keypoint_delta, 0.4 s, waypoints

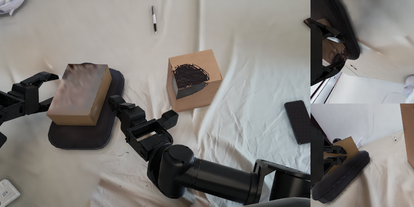R -137 783 334, -60 36 72, -12 85 -52, 5. L -322 778 376, 42 68 60, 15 -71 69, 70. Camera 904, 0 92 38, 100 0 0

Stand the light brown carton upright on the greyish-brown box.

R542497484498492502498501498 L494440497498479519497512495
